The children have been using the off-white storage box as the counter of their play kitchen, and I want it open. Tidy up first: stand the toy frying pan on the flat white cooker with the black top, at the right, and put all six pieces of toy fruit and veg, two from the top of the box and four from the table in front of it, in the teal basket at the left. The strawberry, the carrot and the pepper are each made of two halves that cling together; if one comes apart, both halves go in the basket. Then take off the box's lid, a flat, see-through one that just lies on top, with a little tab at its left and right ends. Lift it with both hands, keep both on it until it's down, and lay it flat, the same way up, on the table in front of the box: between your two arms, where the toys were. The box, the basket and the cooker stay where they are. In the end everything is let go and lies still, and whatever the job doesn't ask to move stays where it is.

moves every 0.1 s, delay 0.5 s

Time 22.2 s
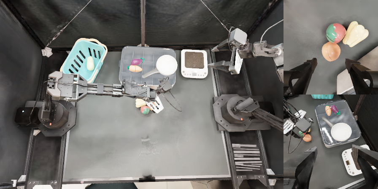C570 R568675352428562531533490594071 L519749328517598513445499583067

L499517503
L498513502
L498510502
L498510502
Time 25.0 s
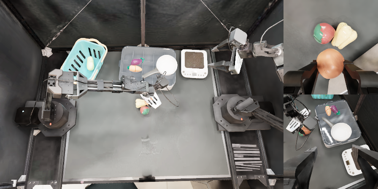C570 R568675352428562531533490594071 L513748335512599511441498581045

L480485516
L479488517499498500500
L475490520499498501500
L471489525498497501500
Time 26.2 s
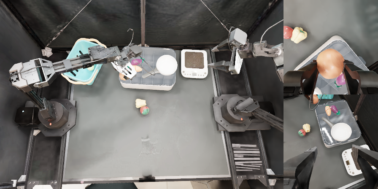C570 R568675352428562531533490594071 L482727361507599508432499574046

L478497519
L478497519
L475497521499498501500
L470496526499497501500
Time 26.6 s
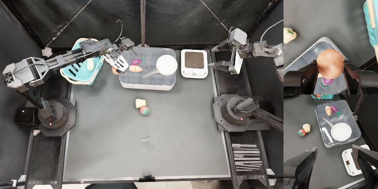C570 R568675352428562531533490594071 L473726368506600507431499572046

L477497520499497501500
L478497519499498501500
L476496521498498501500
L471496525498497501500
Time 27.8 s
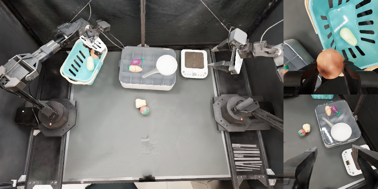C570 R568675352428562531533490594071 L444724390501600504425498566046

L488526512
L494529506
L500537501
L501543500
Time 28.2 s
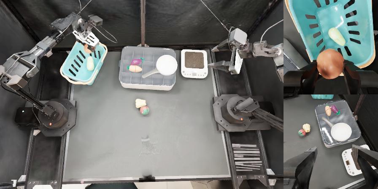C570 R568675352428562531533490594071 L436725398500600505423497564046

L501534500
L501529500
L501527500
L501526500
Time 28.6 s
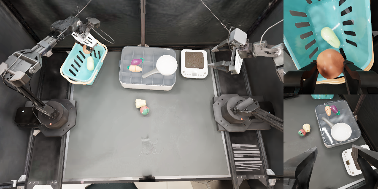C570 R568675352428562531533490594071 L432734402500600505422497562046

L500522500
L500518500
L500516500
L500515499
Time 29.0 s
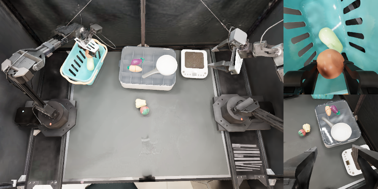C570 R568675352428562531533490594071 L432745402500600505422497563046

L500514499
L500513500
L500513499
L499513498
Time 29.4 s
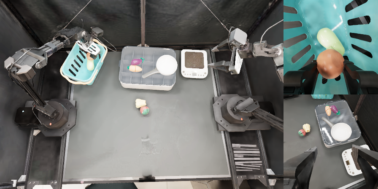C570 R568675352428562531533490594071 L432751402500600505422497563046

L498512497497500501500
L498511496497500501500
L497511495496500502500
L497510496497500502500
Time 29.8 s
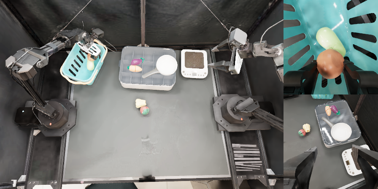C570 R568675352428562531533490594071 L433753402501600506422497563046

L497510495496500502500
L497510496497500501500
L497510496496500502500
L497510496496500502500
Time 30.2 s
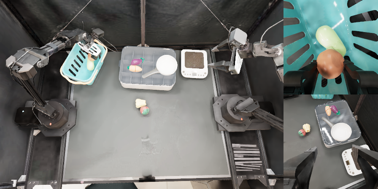C570 R568675352428562531533490594071 L433753403502600506422497563046

L497510496496500502500
L497510496497500501500
L497510496497500501500
L497510495496500502500
L497510496497500501500
L497509496497500501500
L498509496497500501500
L497509496497499501500
L497509496497499501500
L497509496497499501500
L497508496497500501500
L497509496497499502500
L497509496497499502500
L497509496497500501500
L497509496497500501500
L499504498497500501500
L499499501497499501500
L499501500497499502514
L500502500498500501512
L501500502500500500507
L502498503
L503498504
L502498503
L502485503
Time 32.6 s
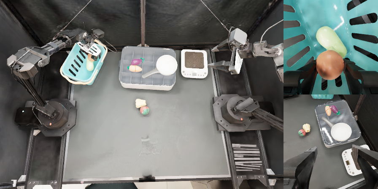C570 R568675352428562531533490594071 L432754402500600503423498563054

L502472502
L502453502
L502440502
L503433501502501498500
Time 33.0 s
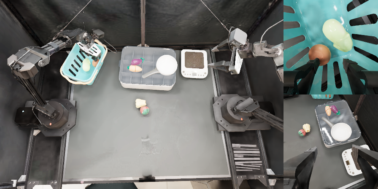C570 R568675352428562531533490594071 L432754402500600503423498563057

L503432501503502497500
L515447497504504497500
L528462492504505496500
L535474490503506496500
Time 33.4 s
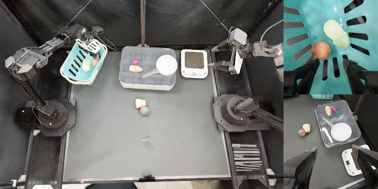C570 R568675352428562531533490594071 L432745402499600502422498563057

L540483488503505497500
L541490488503504497500
L543495487503504497500
L543500488502504497505
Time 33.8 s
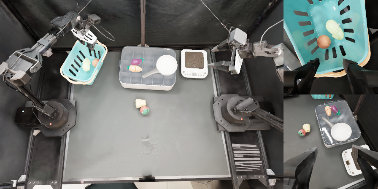C570 R568675352428562531533490594071 L434726402501600504423498564057

L544501488503505497505
L544501488503504498500
L544501488503504498500
L544502488502505497500
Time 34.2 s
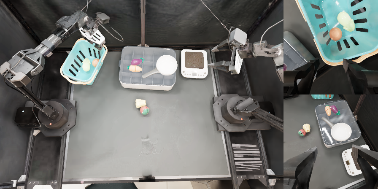C570 R568675352428562531533490594071 L447721398504600507427499568057

L543501488503505497500
L543502488503504497500
L544502487502504497500
L541502488502504498500
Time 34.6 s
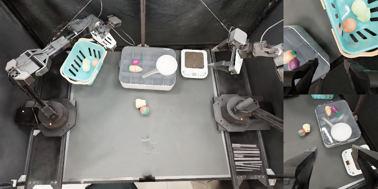C570 R568675352428562531533490594071 L461722394507599509430499571062

L529501491502503498500
L524500493502502498500
L522500494502502498500
L522500494502502498500
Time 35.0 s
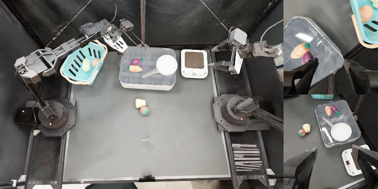C570 R568675352428562531533490594071 L476723391510599511433499574062

L520500494
L517499495
L514498495
L513497496501502498500
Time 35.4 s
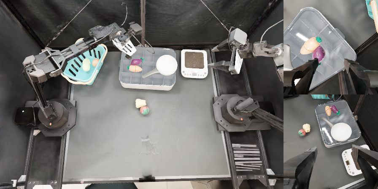C570 R568675352428562531533490594071 L485725388511599512435499576062

L512498495
L512499495
L513498495
L510497496
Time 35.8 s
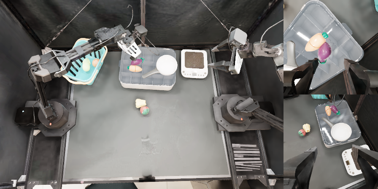C570 R568675352428562531533490594071 L491726387512598512436498577062

L506496497
L504496497
L504496497
L503496498
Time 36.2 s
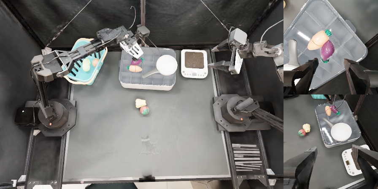C570 R568675352428562531533490594071 L493727386513598512437498577062

L504496497
L503497497
L502497499
L501498500
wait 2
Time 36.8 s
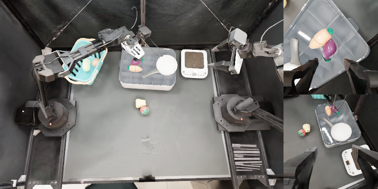C570 R568675352428562531533490594071 L495726386513598513437499578062

hold
L503512502
L505523503
L503524502
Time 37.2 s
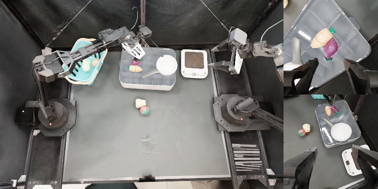C570 R568675352428562531533490594071 L496726385514598513437499578062

L502527502
L501526502
L500527501
L499520501
L499517501
L499517501
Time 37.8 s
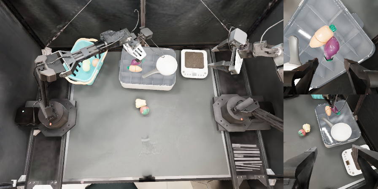C570 R568675352428562531533490594071 L498730387516598514437499578062

L498517501
L498516501
L497514500
L497514500
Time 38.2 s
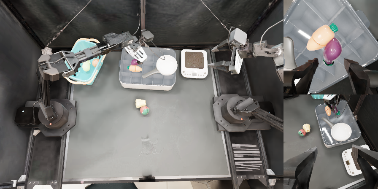C570 R568675352428562531533490594071 L499736387516598514438499578062

L497514500
L497514501
L496511500
L496509500
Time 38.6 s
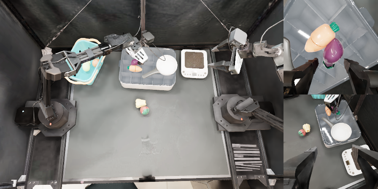C570 R568675352428562531533490594071 L500739388516598514438499578062

L495508500
L495508500
L496506500500500501495
L495507500500500502495
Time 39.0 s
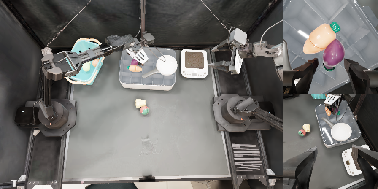C570 R568675352428562531533490594071 L500741388516598514438499578062

L497505500500500501492
L498504500500499501492
L499502501500499501492
L499501501500500500492
L500500500500500500492
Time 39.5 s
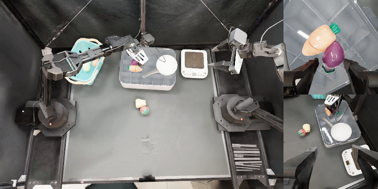C570 R568675352428562531533490594071 L500742388515598514438499578059

L500499500500500500492
L500498500500500500492
L500499499500500500492
L501498500500500499492
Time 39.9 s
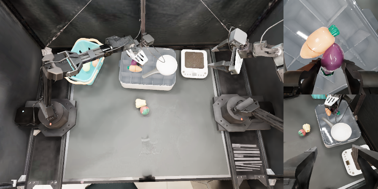C570 R568675352428562531533490594071 L499743388514598514437498578047

L501499500500500500492
L500498500500500500492
L501498500500500500506
L501498501
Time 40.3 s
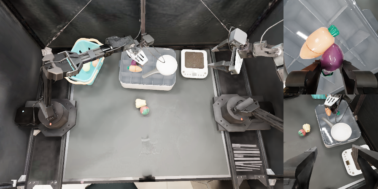C570 R568675352428562531533490594071 L499743388514598514437498578038

L501498501
hold
L501499501
hold
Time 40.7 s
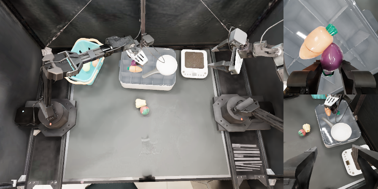C570 R568675352428562531533490594071 L499743388513598513437498578035

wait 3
L498491500
L496482500500501500500
L484469502500503501500
L471457504499505501500
L462459507499505501500
L458469507499503501500
L458478505499503501500
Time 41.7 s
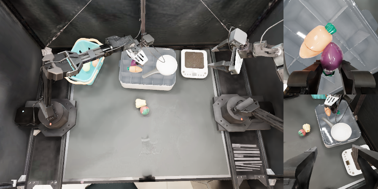C570 R568675352428562531532490594071 L499743387513598513437498578034

L457483503499504502500
L456487502498505503500
L455490502498506503500
L470494500498504502500
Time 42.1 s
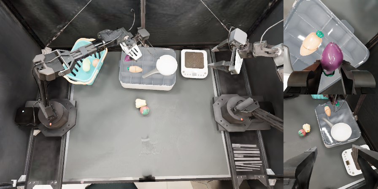C570 R568675352428562531532490594071 L490731389512599512442497582034

L470495501498503502500
L464496501498504503500
L458495501498505503500
L469497501498502502500
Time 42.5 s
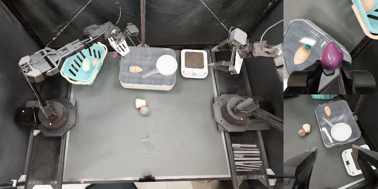C570 R568675352428562531532490594071 L476726390510599510448497585034

L469498501498502502500
L464498500498504503500
L457497502498504503500
L469499501498502502500
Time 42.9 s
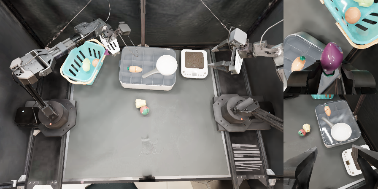C570 R568675352428562531532490594071 L465724391508599508453497588034

L469504500498502502500
L465508499498505503500
L459509501498506503500
L464521502498503503500
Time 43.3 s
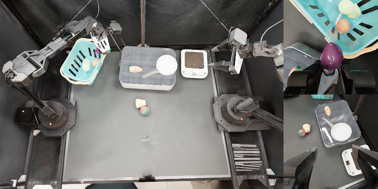C570 R568675352428562531532490594071 L454723391505600506457496590034

L473532500
L480538499
L486542498
L492545497
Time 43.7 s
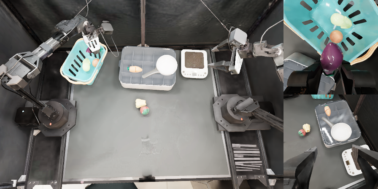C570 R568675352428562531532490594071 L443723392503600505462497593034

L496546496
L496535496
L496530495497500501500
L496528495
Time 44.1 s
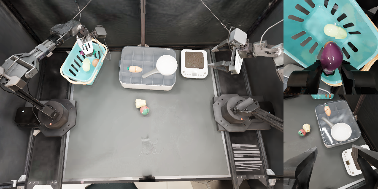C570 R568675352428562531532490594071 L434732393502600505464496593034

L496527495
L496524495
L496521495
L496519495
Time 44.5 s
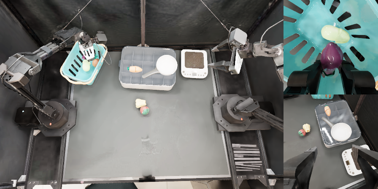C570 R568675352428562531532490594071 L434744393502600506464495593034

L496517494
L496516494
L496517494
L496516494
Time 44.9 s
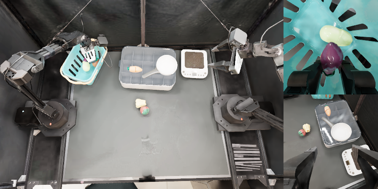C570 R568675352428562531532490594071 L434750394502600506464496593034

L495514494497500501500
L495511494497500502506
L496510492497500502500
L496510492497500501500
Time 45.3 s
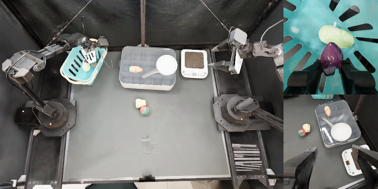C570 R568675352428562531532490594071 L434753394502600506464496593034

L496510492497500501500
L496509493497500501500
L497507494
L497507495
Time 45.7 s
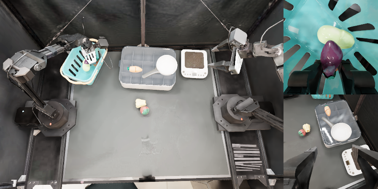C570 R568675352428562531532490594071 L434755394502600506464495593033

L498506495
L499504497
L499502498
L500502498
